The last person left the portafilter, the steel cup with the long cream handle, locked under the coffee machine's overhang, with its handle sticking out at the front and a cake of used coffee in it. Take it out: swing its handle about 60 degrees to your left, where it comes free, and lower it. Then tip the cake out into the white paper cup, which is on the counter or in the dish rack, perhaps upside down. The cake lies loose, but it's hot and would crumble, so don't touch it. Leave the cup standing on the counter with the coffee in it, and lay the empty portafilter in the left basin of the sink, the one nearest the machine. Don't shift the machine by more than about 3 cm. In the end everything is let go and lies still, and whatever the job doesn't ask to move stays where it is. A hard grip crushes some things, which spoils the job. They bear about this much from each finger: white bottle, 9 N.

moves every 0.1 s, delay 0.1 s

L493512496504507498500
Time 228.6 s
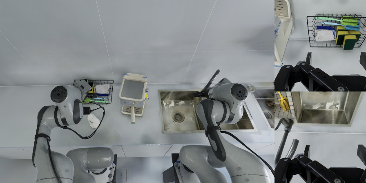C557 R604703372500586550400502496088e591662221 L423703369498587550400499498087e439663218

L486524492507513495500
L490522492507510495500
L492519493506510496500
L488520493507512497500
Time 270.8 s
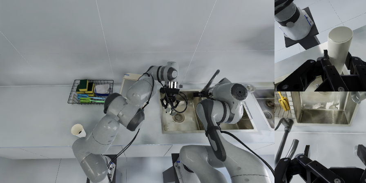C557 R604703372500586550400502496088e591662221 L560748361497566425407526527031e487669327

L515513511502497500490
L519517514503496500490
L524526518503496499490
L516519511501497499490
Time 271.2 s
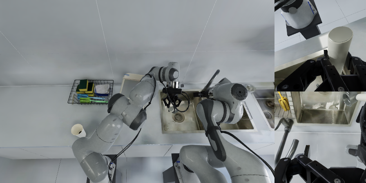C557 R604703372500586550400502496088e591662221 L567756366500569428406525524031e490677330

L515514512501497499490
L518514515503496499490
L524524518503496499490
L517520510501497500490
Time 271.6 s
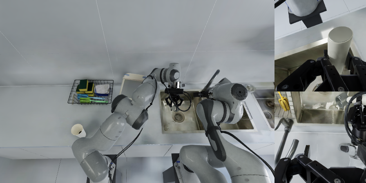C557 R604703372500586550400502496088e591662221 L572762371504571430405525521031e492686334

L516516511502497499490
L517516514504497499490
L522524516505496499490
L515520509502498499490
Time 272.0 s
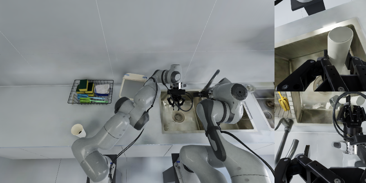C557 R604703372500586550400502496088e591662221 L580772377507575434405525517031e494699337

L513519507504499498490
L514520508507499497490
L519530508509500497490
L511522502505500498490
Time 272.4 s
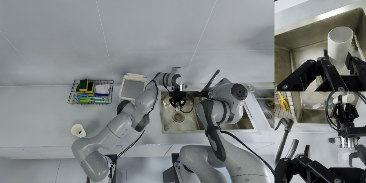C557 R604703372500586550400502496088e591662221 L586782380510579440405526518031e496707337

L509521504507500497490e505489493
L510523505510501496490
L514532500512502496490
L511525497507501498490
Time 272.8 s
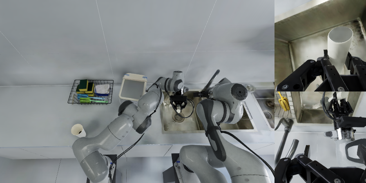C557 R604703372500586550400502496088e591662221 L590790381513585448407528522031e498704334

L507524503507500497490
L509523506509501496490
L513534501512502495490
L510525497508502497490
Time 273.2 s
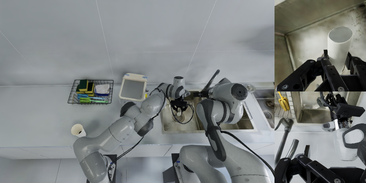C557 R604703372500586550400502496088e591662221 L594802382516590459408529528031e501703330

L509521502508500497490
L509523507509501496490
L513535502512502496490
L511526498508501497490
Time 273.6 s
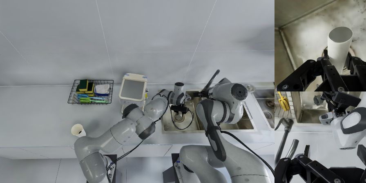C557 R604703372500586550400502496088e591662221 L598813382519594470410529533031e504703327

L506522502510501496490
L500520506512501496490
L499523501512500497490
L502520497511501496490e504496491
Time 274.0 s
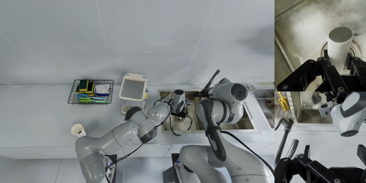C557 R604703372500586550400502496088e591662221 L600824382522596484412527539031e507704323

L501513503510501495490e501496496
L497513504509500496490
L499511501507500497490
L502507500506500497490
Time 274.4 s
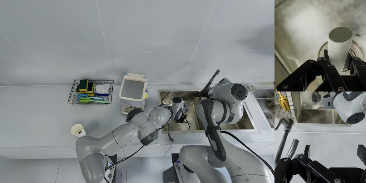C557 R604703372500586550400502496088e591662221 L600830382526596497413525543031e509704320

L502506502506500497490
L500506504506500496490
L501507501505500496490
L501507501505500496490
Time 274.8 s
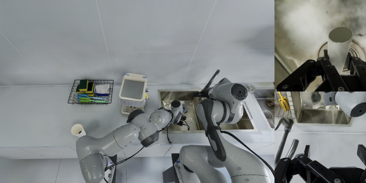C557 R604703372500586550400502496088e591662221 L600834382531595505415525545031e510705318

L501505502505500497490
L501502502503500498490
hold
L500498502
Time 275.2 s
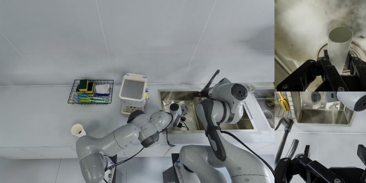C557 R604703372500586550400502496088e591662221 L600836383533594508415525547031e510706318

L500499502
hold
hold
hold
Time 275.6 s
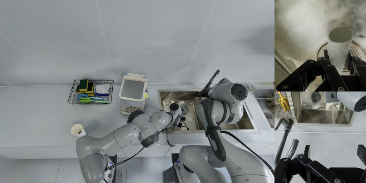C557 R604703372500586550400502496088e591662221 L600835383533594509415525547031e510706318

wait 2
L500500500500500500523
L500500500500500500523
L500500500500500500523
L499501499500500500516
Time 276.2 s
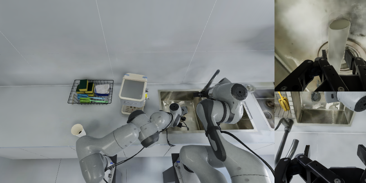C557 R604703372500586550400502496088e591662221 L600835383533594509415526547047e510706318

L499501499500500500507
hold
hold
hold
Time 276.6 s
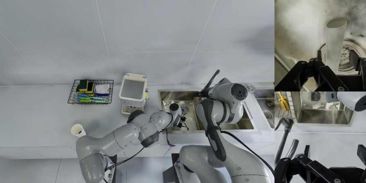C557 R604703372500586550400502496088e591662221 L600835383533594509415526547054e509704318

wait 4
L493479498
L486457497
L486441496499500501512
L489444496499500501512
L493451499500500501520
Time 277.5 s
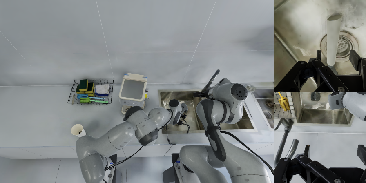C557 R604703372500586550400502496088e591662221 L596814382534594508416526547064e506686315

L494452499501499501512
L494448499501499501522
L494447499500500501514
L495471499500500501511e488480496
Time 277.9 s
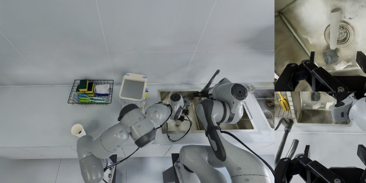C557 R604703372500586550400502496088e591662221 L595795382534594509415526547079e501674311

L497493501500500501506
L499508502
L502504502
L502498501
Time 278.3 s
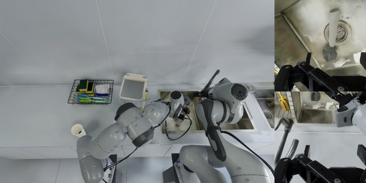C557 R604703372500586550400502496088e591662221 L594791382533594509415525547088e499670310

hold
hold
hold
hold
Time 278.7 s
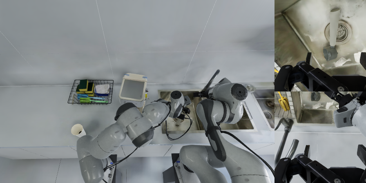C557 R604703372500586550400502496088e591662221 L594791382533594508415525547088e499670310

hold
hold
hold
hold
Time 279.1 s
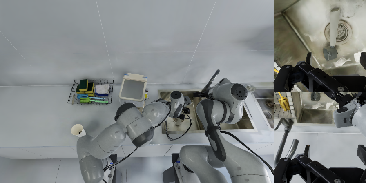C557 R604703372500586550400502496088e591662221 L594791382533594508415525547088e499670310

hold
hold
hold
hold
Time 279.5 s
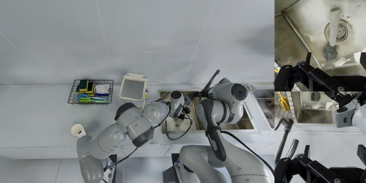C557 R604703372500586550400502496088e591662221 L594791382533594509415525547088e499670310

hold
hold
hold
hold
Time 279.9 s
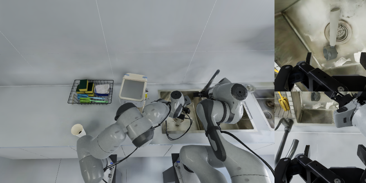C557 R604703372500586550400502496088e591662221 L594791382533594509415525547088e499670310

done
